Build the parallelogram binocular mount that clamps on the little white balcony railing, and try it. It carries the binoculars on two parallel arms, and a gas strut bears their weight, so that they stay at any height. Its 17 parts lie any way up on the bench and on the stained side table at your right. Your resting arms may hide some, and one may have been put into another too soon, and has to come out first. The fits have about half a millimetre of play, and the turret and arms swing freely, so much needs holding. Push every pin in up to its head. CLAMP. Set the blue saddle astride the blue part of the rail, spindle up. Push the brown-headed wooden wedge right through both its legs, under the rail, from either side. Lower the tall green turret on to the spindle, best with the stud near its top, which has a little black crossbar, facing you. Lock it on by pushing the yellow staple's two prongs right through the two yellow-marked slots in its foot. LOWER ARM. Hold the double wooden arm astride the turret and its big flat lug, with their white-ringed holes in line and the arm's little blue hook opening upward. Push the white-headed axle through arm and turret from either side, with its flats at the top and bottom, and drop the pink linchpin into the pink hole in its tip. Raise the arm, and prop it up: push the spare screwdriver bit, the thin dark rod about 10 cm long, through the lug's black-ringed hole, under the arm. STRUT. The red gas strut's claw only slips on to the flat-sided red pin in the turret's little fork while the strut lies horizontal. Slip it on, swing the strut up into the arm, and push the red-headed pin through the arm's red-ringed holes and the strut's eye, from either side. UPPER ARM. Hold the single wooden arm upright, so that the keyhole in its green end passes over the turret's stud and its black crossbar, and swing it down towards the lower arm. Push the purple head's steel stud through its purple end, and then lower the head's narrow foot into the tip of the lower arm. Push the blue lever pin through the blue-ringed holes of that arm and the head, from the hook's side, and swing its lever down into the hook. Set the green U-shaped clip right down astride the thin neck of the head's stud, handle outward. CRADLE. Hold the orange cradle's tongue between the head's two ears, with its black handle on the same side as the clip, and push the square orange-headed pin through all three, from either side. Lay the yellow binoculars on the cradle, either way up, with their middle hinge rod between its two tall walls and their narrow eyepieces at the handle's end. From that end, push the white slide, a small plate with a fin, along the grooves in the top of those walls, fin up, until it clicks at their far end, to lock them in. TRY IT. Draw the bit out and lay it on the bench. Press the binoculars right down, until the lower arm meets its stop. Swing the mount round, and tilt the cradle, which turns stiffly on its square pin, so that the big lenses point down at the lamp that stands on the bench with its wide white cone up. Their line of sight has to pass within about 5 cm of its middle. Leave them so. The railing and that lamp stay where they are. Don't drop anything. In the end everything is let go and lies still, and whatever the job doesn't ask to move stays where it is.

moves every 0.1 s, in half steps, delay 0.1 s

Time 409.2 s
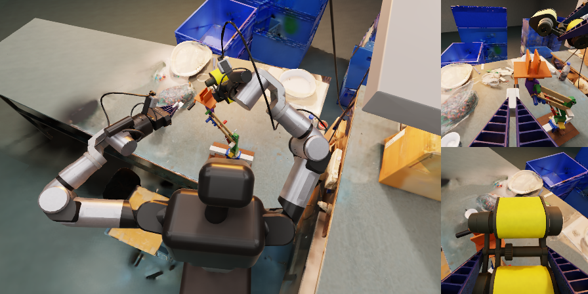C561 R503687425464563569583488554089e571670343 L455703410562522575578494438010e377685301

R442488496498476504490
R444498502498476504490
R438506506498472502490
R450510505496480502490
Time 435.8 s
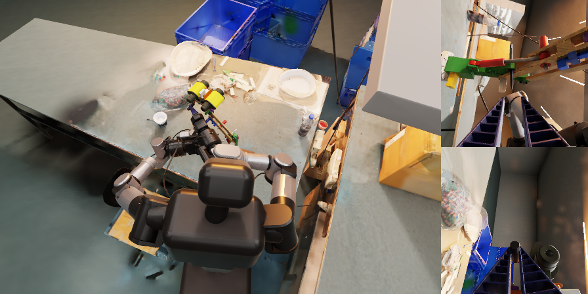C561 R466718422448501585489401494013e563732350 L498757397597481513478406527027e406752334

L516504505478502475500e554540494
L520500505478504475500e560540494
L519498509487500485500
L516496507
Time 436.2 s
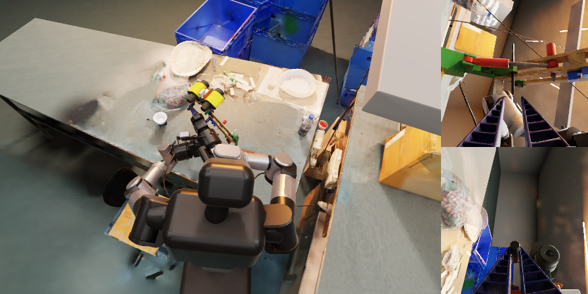C561 R466718422448501585489401494013e563732350 L503758398593467515464416541027e416759333

L514492505
L514490503
L512492501
L514494501
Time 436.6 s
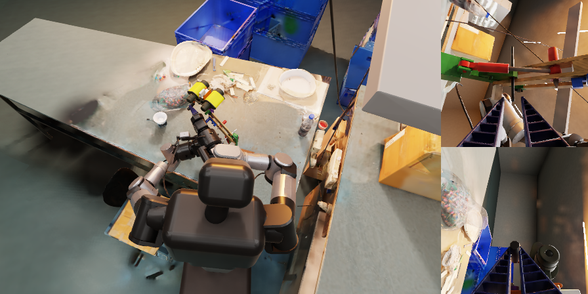C561 R466718422448501585489401494013e563732350 L505757399593467516463417542027e418760334

L514494501e514508499
L512494501e514508499
L502494504500500498474
L500498502500500500474
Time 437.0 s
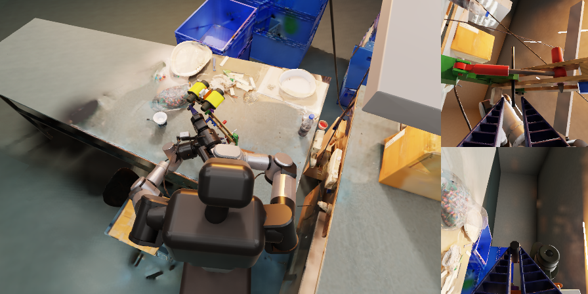C561 R466718422448501585489401494013e563732350 L508756399593467515463417542020e420761334

L500498500500500500488
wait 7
R502498498
R502494498
R502494498 L485500487
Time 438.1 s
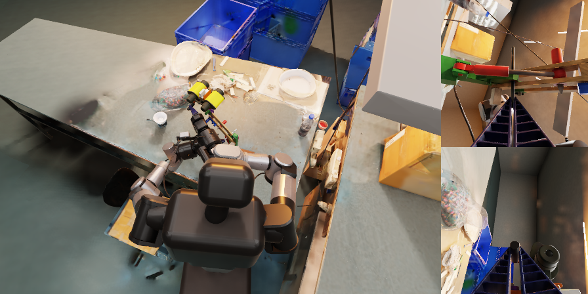C561 R466718422448501585489401494013e563732350 L508756399593467515463417542005e419761333

R502496500 L472500472
R502498502 L466500466
R502498502 L466500466
R502496502 L466502466
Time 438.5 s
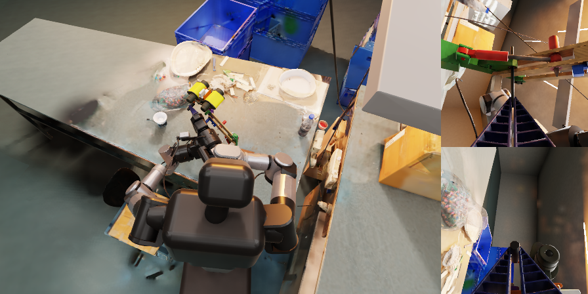C561 R466718421448501585489401494013e563732350 L503755394593466515463417542005e414761328

R502496502 L466502468
L466502468
L464504466
L463512482509500509496
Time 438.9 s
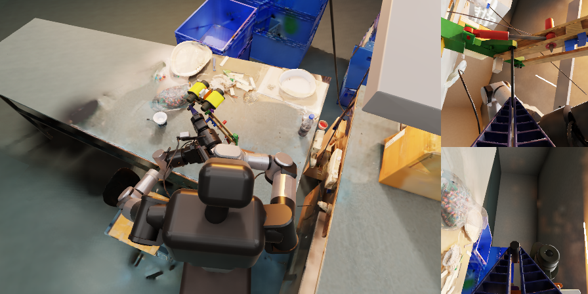C561 R466718422448501585489401494013e563732350 L496755387593466515463417542005e407761322

L462522497519500519496e480486503
L463526512526500524496e485480517
L463528518528502526496
L463528520528502528496
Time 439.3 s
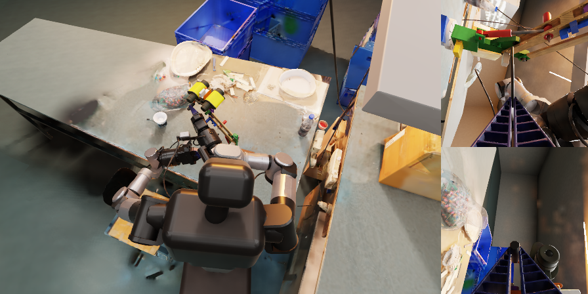C561 R466718422448501585489401494013e563732350 L489759386597477509476408529005e403758322

L463528520526500528496
L463528518528502526496
L463528518528502526496
L463528520526500526496
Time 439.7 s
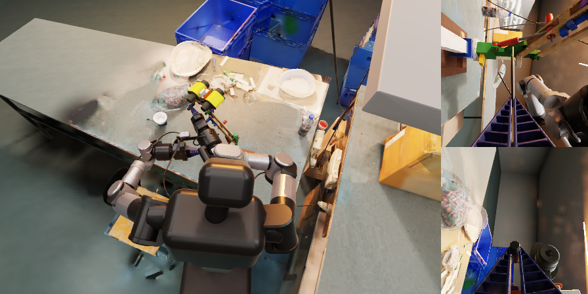C561 R466718422448501585489401494013e563732350 L481765389600496505495401509005e399752327

L465528518528502526496
L465526518528502526496
L463526518528502526496
L463528518528502528496
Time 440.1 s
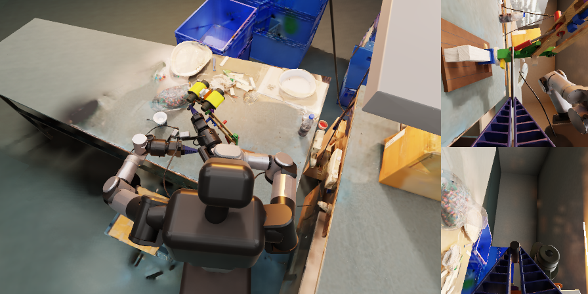C561 R466718422448501585489401494013e563732350 L474771392599514504515402489005e396746330

L465526518528500528496
L465526518528502526496
L465528516526502526496e488488495
L463526518526500526496
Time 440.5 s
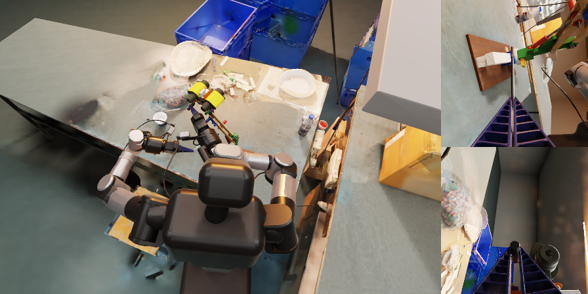C561 R466718422448501585489401494013e563732350 L467777395594533507534411469005e392741330

L463524516528502524496
L463528516528502526496
L465528516528502526496
L465526516528502526496
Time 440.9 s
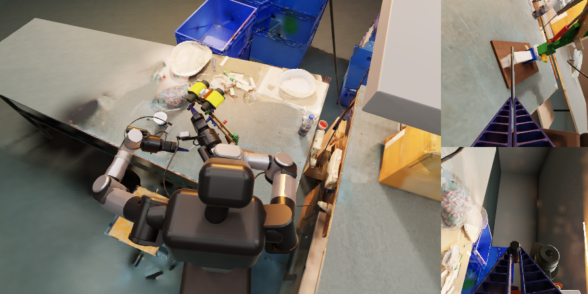C561 R466718422448501585489401494013e563732350 L460783399586548514549427452005e389738328

L463526516528502526496
L463526514528502526496
L463528514528502526496
L465528514528502526496
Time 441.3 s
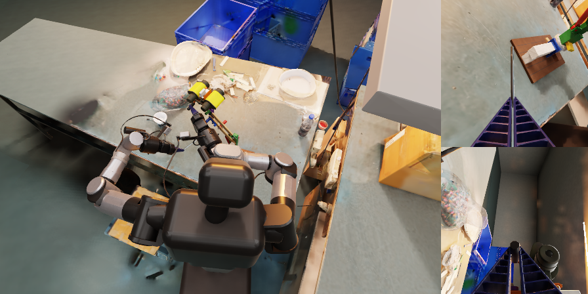C561 R466718422448501585489401494013e563732350 L452788402576561524560450438005e386735324

L463526516528502526496
L463526514528502526496
L465526514526502526496
L465530512526502528496
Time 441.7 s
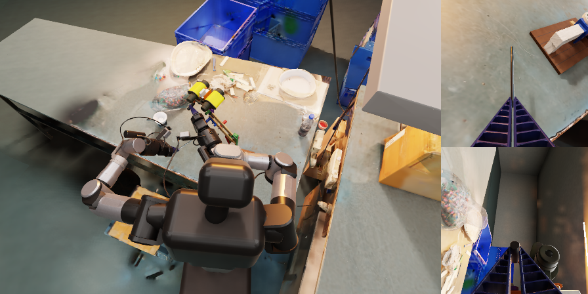C561 R466718422448501585489401494013e563732350 L445794406564568536566476429005e382733320

L467530512526502526496
L480522503515502515496e499510484
L492522501504500506496e505520492
L496526502
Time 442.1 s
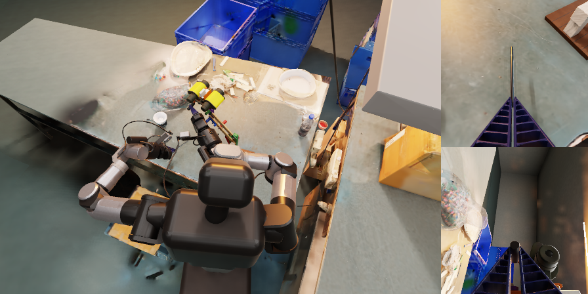C561 R466718422448501585489401494013e563732350 L440799408554571546567497426005e381733316

L492528503502500502496
L492524503
L492520501
L494518500
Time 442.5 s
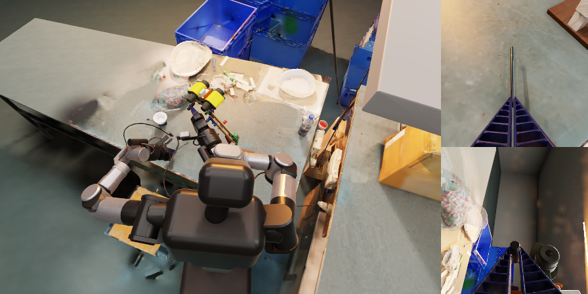C561 R466718422448501585489401494013e563732350 L439803408554571546567498425005e382736316

L494518502
L494518502
L496516502
L496508502
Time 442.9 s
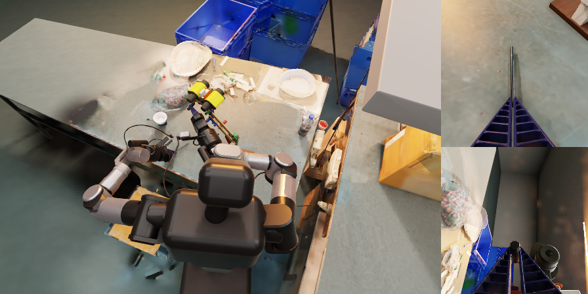C561 R466718422448501585489401494013e563732350 L439806408553571546567498426005e383737316

L496504502
L496502504
L496502502
L496502502
L496502502
hold
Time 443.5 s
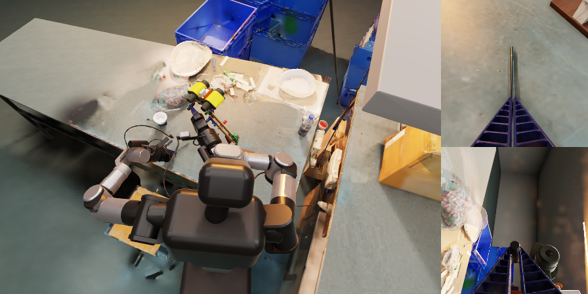C561 R466718422448501585489401494013e563732350 L439807408553571546567498426005e383738316

hold
hold
hold
L500500500500500502514
L500500500500500502512
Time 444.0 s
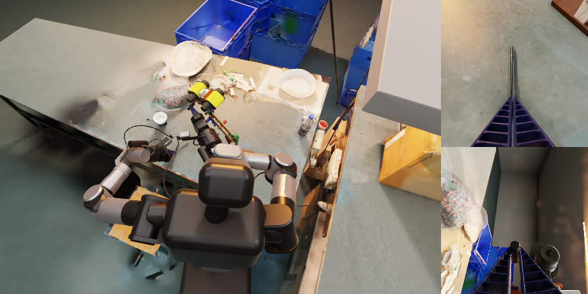C561 R466718422448501585489401494013e563732350 L438807408553571546567499426006e383738316

L502498500502500500508
hold
hold
hold
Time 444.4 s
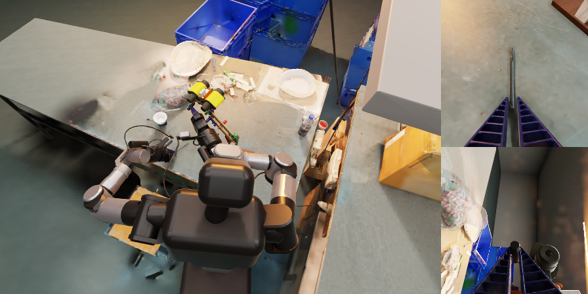C561 R466718422448501585489401494013e563732350 L439807408553571547567499426015e383737315

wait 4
L483478487
L468456472
L474464478
L484464473502504494500
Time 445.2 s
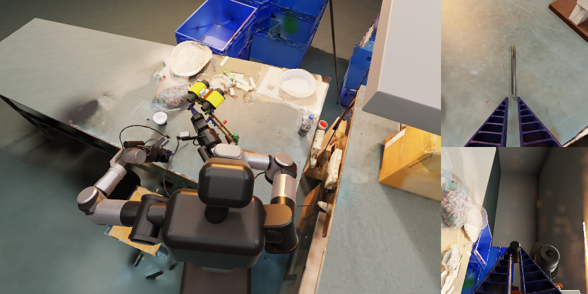C561 R466718422448501585489401494013e563732350 L435802405552571547567499426015e380733312

L486450465505508488500
L482454469505506490500
R496514504 L490452469507506486506
R490528507 L496444464511510479506
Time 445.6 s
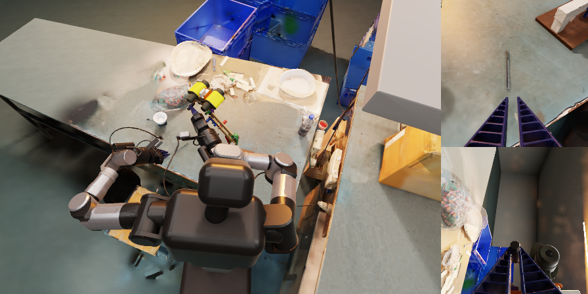C561 R466718422448501585489401494013e563732350 L432792399560564547564497423017e377730304

R486534505 L494450466511508481500e513544447
R486542505 L492450468511508481500e521554453
R490546507 L496440466513510477500
R490546505 L492448470511508481500
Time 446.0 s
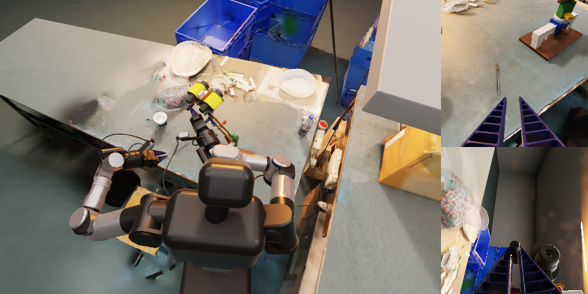C561 R464722424448499585489401492013e562735349 L432780391573551547556495418021e380738295

R492546505 L492448470511508481506e559592488
R492550505 L496436470515510477506
R494550502 L494440476513508479500
R496550500 L494444474513508481500
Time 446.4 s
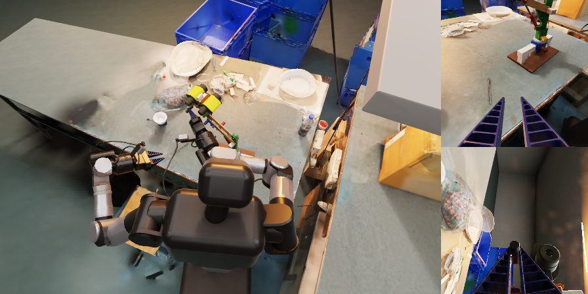C561 R463728425448499585489401492013e560738348 L431769384582536544549494413026e390753292

R496550500e496506496 L496438468513510477500
R496550500e496502498 L496444472513508479500
R500548500 L494444472513508479500
R502548502 L496440466513510477500
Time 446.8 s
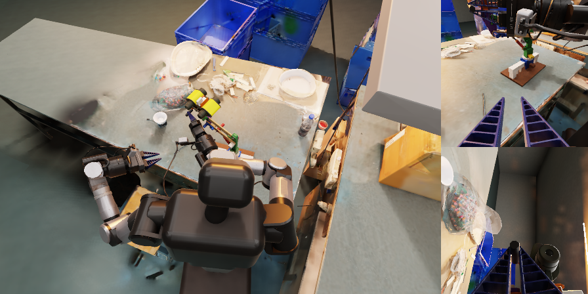C561 R462734425448499585489401492013e560740347 L430758377589520541542494410026e397760295

R500550500 L496446472511510481500
R502548498 L496452472511510481500
R504546496 L496452472511508481500
R504544496 L496458476509506485500
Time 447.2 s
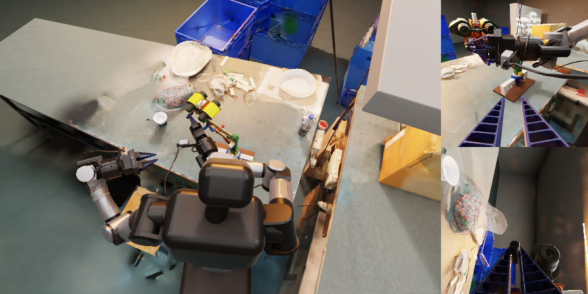C561 R462740425448499585489401492013e559742345 L429746371594503535535496406026e398761296

R504538498e500502498 L499466480507506488500
R502528498e500496502 L499482488504504494500
R506530498 L500496496
R508532497
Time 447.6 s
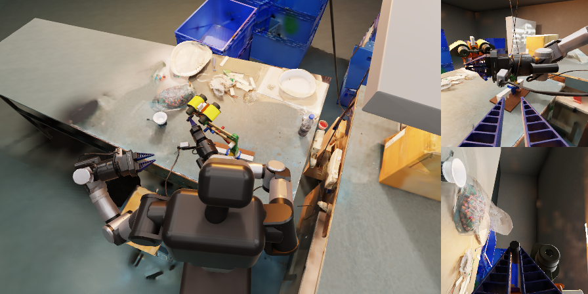C561 R462744424447499585489401492013e560743345 L429741368595496532532498405026e398761296

R508538497
R508536497
R506528498
R504526498
